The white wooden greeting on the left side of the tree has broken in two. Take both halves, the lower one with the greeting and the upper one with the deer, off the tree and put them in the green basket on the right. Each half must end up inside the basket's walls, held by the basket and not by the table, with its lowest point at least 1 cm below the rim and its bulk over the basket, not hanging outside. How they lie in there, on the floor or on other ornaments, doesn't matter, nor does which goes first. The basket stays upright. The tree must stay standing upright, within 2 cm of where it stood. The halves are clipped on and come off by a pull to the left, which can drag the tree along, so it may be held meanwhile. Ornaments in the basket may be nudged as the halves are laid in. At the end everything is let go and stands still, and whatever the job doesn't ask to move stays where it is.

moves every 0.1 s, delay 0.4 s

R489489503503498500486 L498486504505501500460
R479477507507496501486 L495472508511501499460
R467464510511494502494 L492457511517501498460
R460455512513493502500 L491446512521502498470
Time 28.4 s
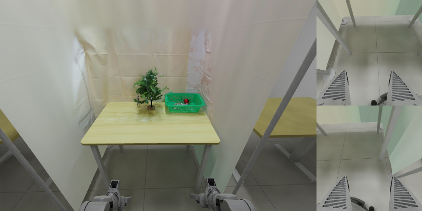C530 R561714348497586552600504499119e550609228 L441717346496587549600505500119e434609228 E500530

R456451512514493502500 L491441513522503499479
R457451512514493502500 L491441512522503499500
R458452512514493501500 L491441513523502498500
R458451513514493501500 L491441514523502498500
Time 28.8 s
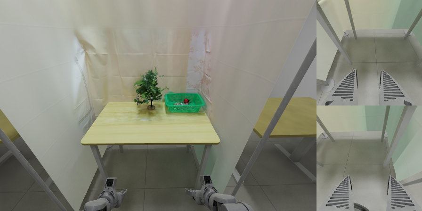C530 R549700353490577563600506508104e549607221 L439699353499573568600503499049e432606218 E500530

R458451513514493502500 L491441514522503498500
R459451513514493502500 L491440514522503498500
R458450513514492501500 L491445513521502499500
R458450514514492501500 L492451512519502499500
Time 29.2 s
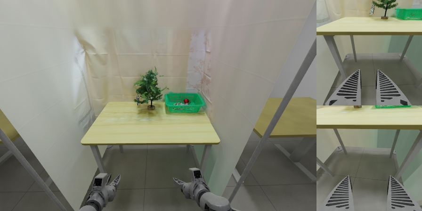C530 R530679358481563576598506520104e548605213 L435674360503547588600501497044e430601206 E500530

R461453514513493502500 L494464510514501499500
R464455514513494502500 L496474508509501499500
R473466511510496501500 L498487505504500499500
R483478508506497500500 L498495502
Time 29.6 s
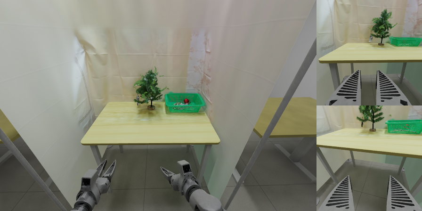C530 R512660364471547584595503531104e549604210 L431651366507519598600500493044e429600204 E500530

R493489505503499500500
R497495503
R499498501
hold
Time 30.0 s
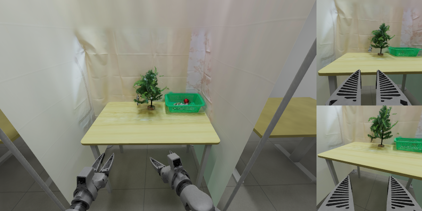C530 R500646368464535587593501538104e550604210 L431645368507511599600500493044e429600205 E500530

hold
hold
hold
hold
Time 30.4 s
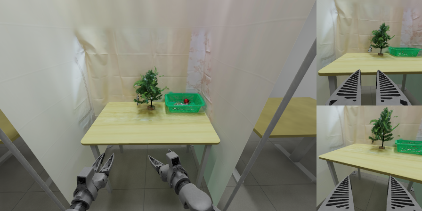C530 R500645368464534587593500538104e550605211 L430645368507511599600500493044e429600206 E500530

hold
B505500500
B510500500
B515500500
B519500500
B521500500
B522500500
B522500500
B522500500
B522500500
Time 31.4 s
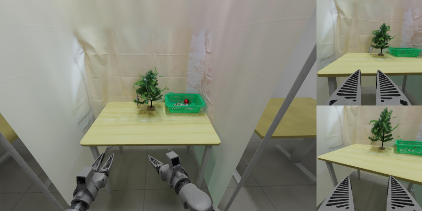C530 R500645368464534587593500538104e550605211 L430645368507511599600500493044e429600205 E500530

B522501500
B522501500
B522501500
B522501500
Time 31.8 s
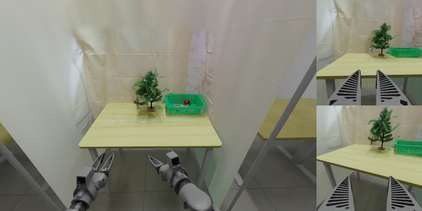C530 R500645368464534587593500538104e550605211 L430645368507511599600500493044e429600205 E500530

B523501500
B523501500
B523501500
B522501500
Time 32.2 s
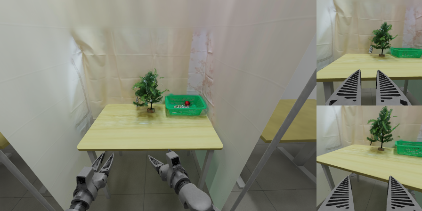C530 R500645368464534587593500538104e550605211 L430645368507511599600500493044e429600205 E500530

B522501500
B522501500
B522501500
B522501500
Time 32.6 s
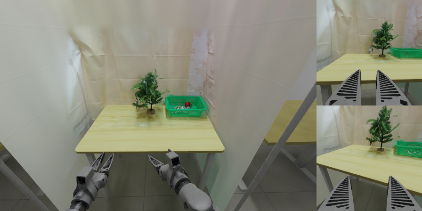C530 R500645368464534587593500538104e550605211 L430645368507511599600500493044e429600205 E500530

B522501500
B522501500
B522501500
B523501500
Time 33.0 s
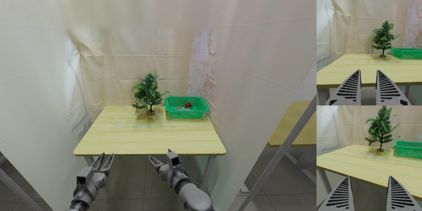C530 R500645368464534587593500538104e550605211 L430645368507511599600500493044e429600205 E500530

B523501500
B523501500
B523501500
B522501500
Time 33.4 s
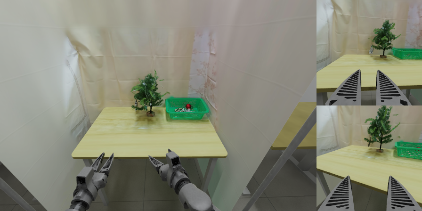C530 R500645368464534587593500538104e550605211 L430645368507511599600500493044e429600205 E500530

B522501500
B522501500
B522501500
B522502500
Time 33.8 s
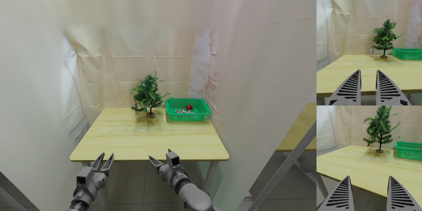C530 R500645368464534587593500538104e550605211 L430645368507511599600500493044e429600205 E500530

B522502500
B522502501
B522502500
B522501500
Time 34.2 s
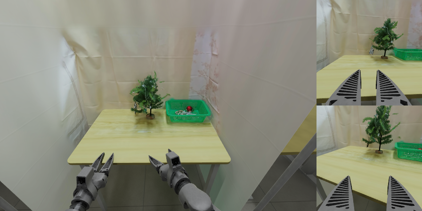C530 R500645368464534587593500538104e549605211 L430645368507511599600500493044e429600205 E500530

B523501500
B523501500
B523501500
B523501500
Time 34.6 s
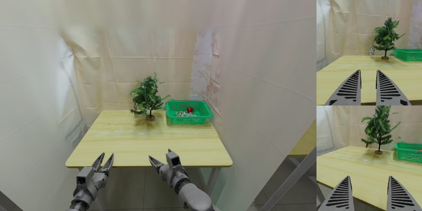C530 R500645368464534587593500538104e550605211 L430645368507511599600500493044e429600205 E500530

B522501500
B522502500
B522502500
B522502500
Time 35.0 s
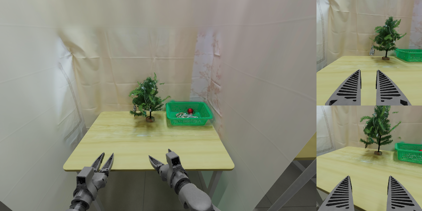C530 R500645368464534587593500538104e550605211 L430645368507511599600500493044e429600205 E500530

B522502500
B522501500
B522501500
B522501500
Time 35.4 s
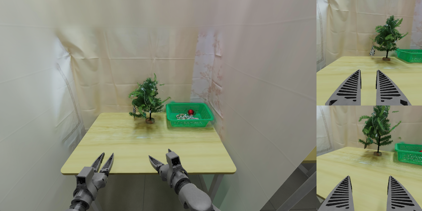C530 R500645368464534587593500538104e550605211 L430645368507511599600500493044e429600205 E500530

B523501500
B523501500
B523501500
B522502500
